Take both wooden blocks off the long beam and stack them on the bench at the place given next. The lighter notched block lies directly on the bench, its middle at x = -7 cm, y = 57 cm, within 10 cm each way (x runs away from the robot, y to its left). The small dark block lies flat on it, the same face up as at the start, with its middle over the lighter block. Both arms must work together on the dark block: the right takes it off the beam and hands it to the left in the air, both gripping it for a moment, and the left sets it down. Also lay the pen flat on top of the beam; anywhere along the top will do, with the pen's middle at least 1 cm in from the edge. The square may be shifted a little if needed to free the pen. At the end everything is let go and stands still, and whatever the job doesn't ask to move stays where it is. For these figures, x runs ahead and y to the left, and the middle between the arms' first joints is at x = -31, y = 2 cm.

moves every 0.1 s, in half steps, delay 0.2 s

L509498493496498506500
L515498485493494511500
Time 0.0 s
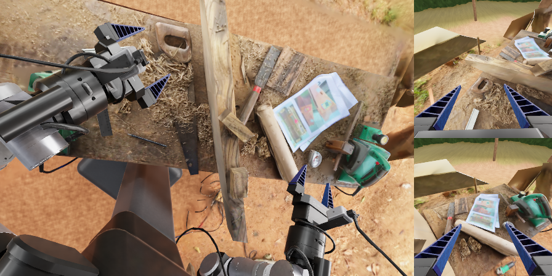C610 R607640175552557564578499438104e537638096 L499641257574555539546501411104e401618195

L541488465486492521500
L556486448475488532500
L578474434473484540500
L586474427468478546500
L588476427467466541500e702352681
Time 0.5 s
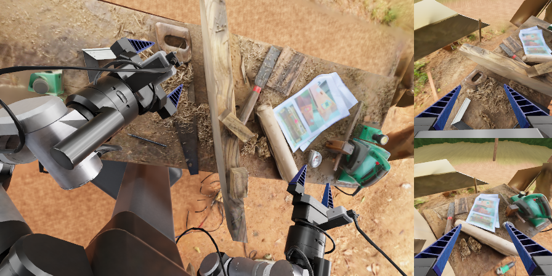C610 R607640175552557564578499438104e537638096 L508641247553578533558496418104e419614217

L579480436467454541500e688320630
L569488443467438535495e669350572
L564488453472430526495e649394524
L560494457477430516493e613444497
L552500458479434508500
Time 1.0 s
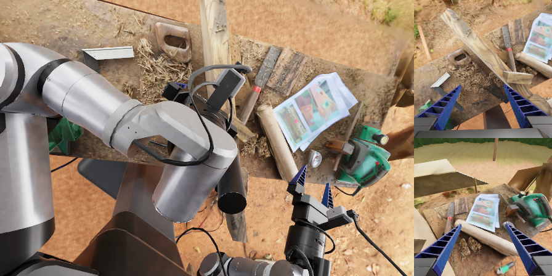C610 R607640175552557564578499438104e537638096 L526638229518597518587493452100e458592244

L545504462484434505494
L541506461484434503500e554488482
L539506463484434503494e543486485
L541506467486432501500
L541508465486432501494
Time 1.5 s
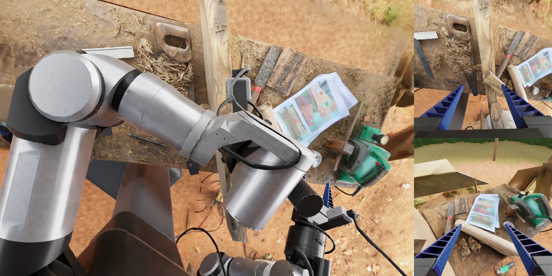C610 R607640175552557564578499438104e537638096 L538639219505600508599494514091e477586241

L541508463486434499495
L537504467486442499495e523484490
L532502473488452499500e516474495
L521502490494466500500
L513504489496480502500
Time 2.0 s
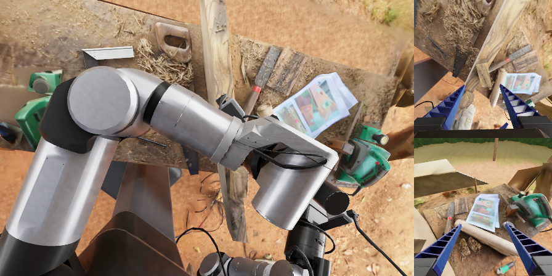C610 R607640175552557564578499438104e537638096 L548640210504600498575499566083e485585237

L506502495498490502500
Le500484504
Le496484506
hold
hold
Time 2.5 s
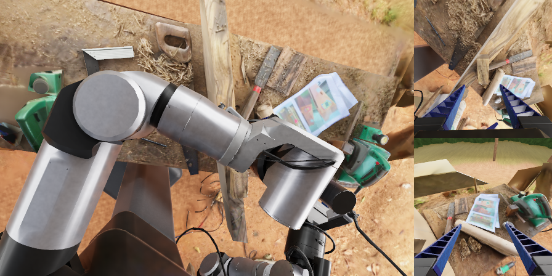C610 R607640175552557564578499438104e537638096 L549641209503600496569500572083e486583237

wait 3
L500512498
L500524498
L500554498500500500490
L502576496500500500490e494516502
L498582494500500502484e494518500
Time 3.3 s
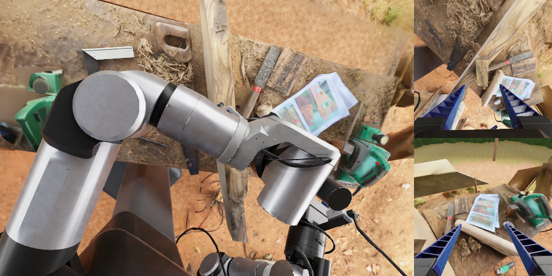C610 R607640175552557564578499438104e537638096 L550646209504600497569499573079e486585237

L500574502502500502489
L500554498500500500487
L498536498498500500492
L500516498500500500462
L498506498500500500465
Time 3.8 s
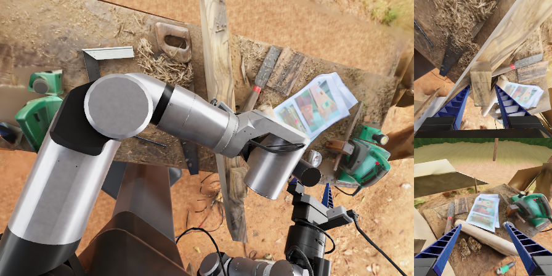C610 R607640175552557564578499438104e537638096 L550661208504600496569500573058e485590236

L500500498500500500479
L500500500500500500487
L500500500500500500487
L500500500500500500487
R498500500498500502500 L500486500
R494500500496498502500 L500474500
R488496501492496503500e546488482 L502440500
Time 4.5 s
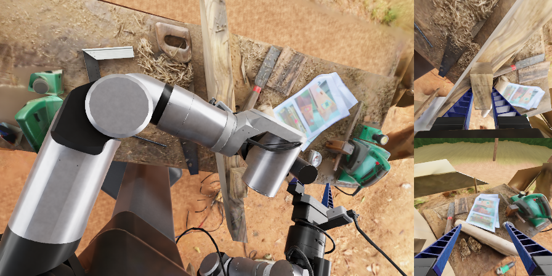C610 R607640175551557564578499438104e539638096 L550662208503600496568500573037e485589236

R482496501487496507500e566482481 L500418500
R474494502483492509500 L493424509
R468494503479490512500 L478444518
R462490503475490516500e588460527 L449480538
R458490503470488518500e657402471 L430504550500498500490e421482540
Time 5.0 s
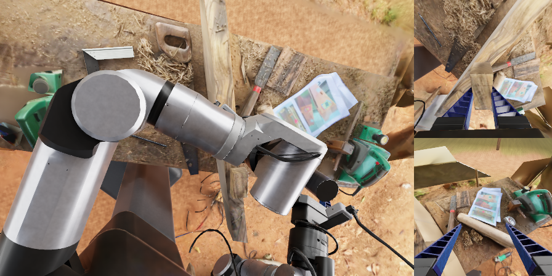C610 R601640174543569558581498442104e553631095 L548647210503600496568500573037e481583239

R458490499467486515500 L407526563e398488542
R460494493465486513500 L400530568500498500490
R456492496465486515500e590378527 L394534570
R456494496465486515500e569388542 L396532568500498500490
R458494499467486513500 L396532568
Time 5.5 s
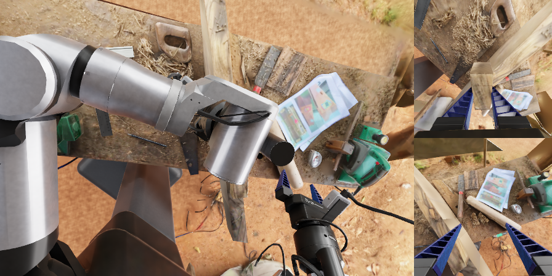C610 R587639174523589539588499453104e581608098 L525651227504600497566500575037e458579247

R454498498467484513500 L396532568500496500490
R452500498465482511500e519426566 L396532570
R452502500465482511500e510428569 L394532570500496500490e405478480
R452504500465482509493 L396532570e418478477
R448508500465480507493 L396534572498494502490
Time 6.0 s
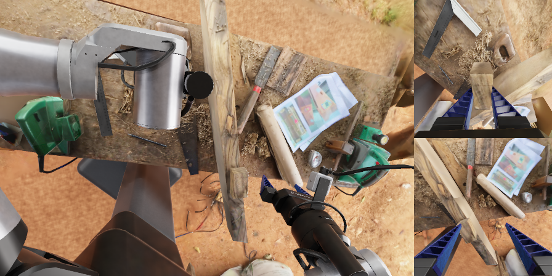C610 R574639174506599512595499468104e589588112 L499659245505600497565499576037e432573246

R448508498467478505493 L396534576500494502490
R452508498469478506500e478458570 L394536576500494502490
R458508497472482504500 L394538574500494502490
R466508499476486502500 L394540574502494502490
R472506498482488503500 L404536566502494502490
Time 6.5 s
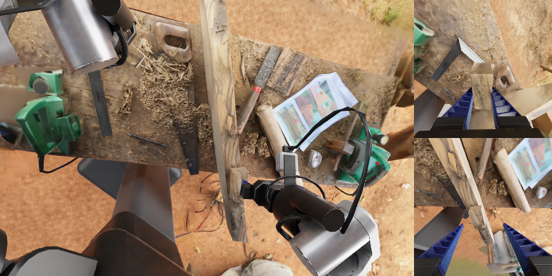C610 R560641174499599485599499487095e585578130 L473668264505600496563500578037e418567241

R480504498486490501500 L415532559500494502490
R488502499490492501495e486472523 L442522541
R492500499492496501495e491466515 L464514525
L487506511
L496502504
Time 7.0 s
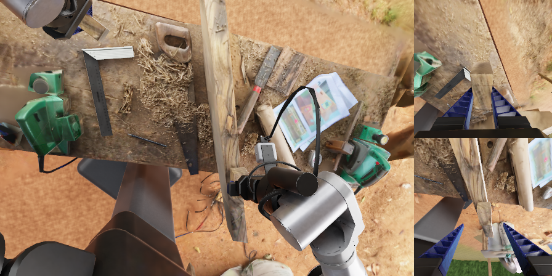C610 R554643173498596473600501495091e581574138 L455675276504600497561500579037e415568240

hold
hold
R500506496500498498500 L492508503
R500514494 L485516507
R501532486500494500495 L464536517
R504546480500492500495e509492489 L450552524
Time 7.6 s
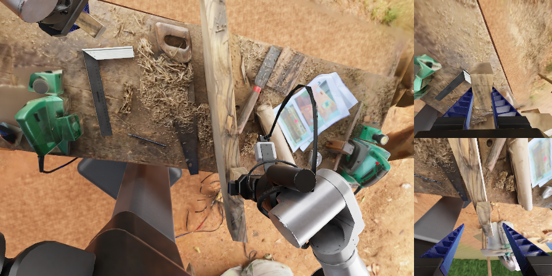C610 R554644173499596473600500496090e581573139 L453677277504600497561500579037e415571240

R502560474500494500489e509492489 L433564529
R506564474500496498491 L433568533
R502558476498498500488 L454562522
R500550480498500502492 L479554510
R499534488500500500491e500502500 L496538504
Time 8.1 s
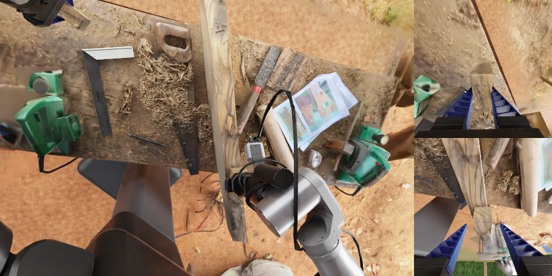C610 R555658168500596473600500500075e582574137 L440692284504600496561500579037e416581239

R497522490498500500494e498492504 L498524502
R502508496500500500463 L498510504502500500526
R502504500500500500466 L500504502500500500526
R502500500500500500480 L500500502500500500519
R500500500500500500487
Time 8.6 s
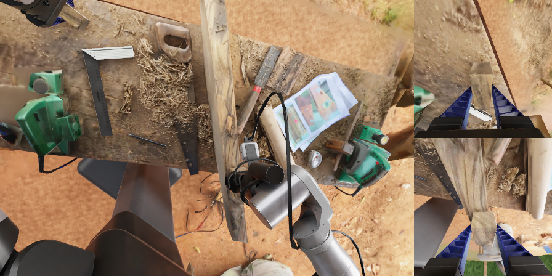C610 R555663166500596473600500500046e582575136 L440698284504600497561500579059e418587239

R500500500500500500487
R500500500500500500487
R500488500 L500490500
R500476500 L500480500
R502444500 L500456500
R500422500 L502436498
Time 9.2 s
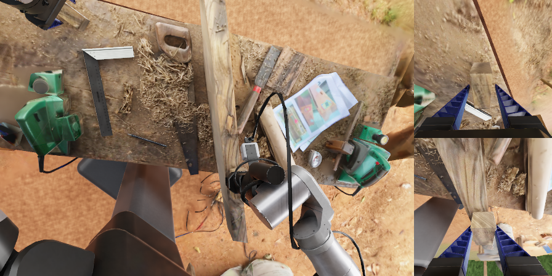C610 R555661166500596472600500500046e582573136 L439696284504600497561500580062e417584239

R495430516502514498490 L513422489
R486450525500528498490e491458511 L524418474498500498500
R479472536500548500490e487472517 L548428454496502496500
R474488546500560498490 L563440441496502496500
R470498550500568500490 L576446428495504494500
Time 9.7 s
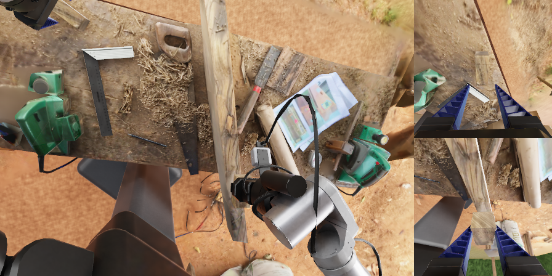C610 R551646170494596473598500479046e582566137 L444677280505600497559500580062e413569238

R466500553502570500490 L576444428495502494500
R467502556502570500490 L578444428495502494500
R464502553500570502490 L578444430497504494500
R466502553500570502490 L576444432497504494500
R466502553500570500490 L576442430497504494500
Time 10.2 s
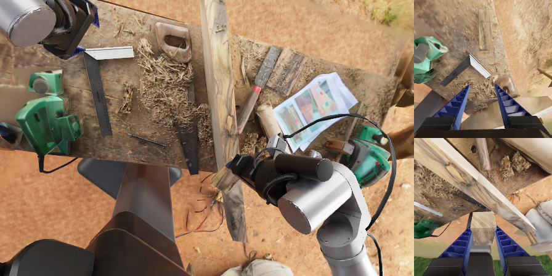C610 R543647184479596482565500424046e580566140 L463663263510599492559500580062e413556236

R464502553500570500490 L576444430496502496500
R464502551500568500490e502512498 L578444430497502494500
R464500549500568500490e502512496 L580448430497504494500
R460500551502568502490 L580450430496504496500
R462500551502568502490 L584458431498504496509
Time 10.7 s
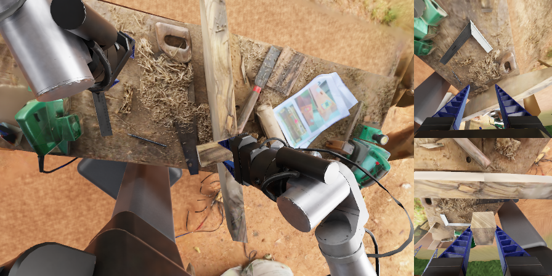C610 R534647198473596498504499400046e579567141 L483649245514598489559501581062e415554237

R466500549502568500490 L586464433500504496509
R468500544500558500490 L575476440498504496512e543588534
R471500536500548500490 L566484451500504496508e550582528
R482502525500534500490 L543492467500500498507
R487500515500520500490e493504507 L528494478
